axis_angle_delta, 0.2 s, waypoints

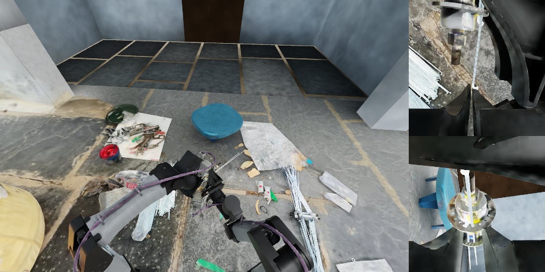R 367 -62 218, 79 60 13, -7 -12 99, 22. L 283 6 206, 37 -33 -87, -64 -77 2, 2. Camera -44 -53 876, 70 2 -71, 3 -100 0

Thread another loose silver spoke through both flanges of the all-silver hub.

right position: -0.8 1.6 0.0; rotation: -0.10 -0.08 0.99 4.4; gripper: 0.0
left position: 0.7 -0.9 0.8; rotation: -0.84 -0.55 -0.01 2.1
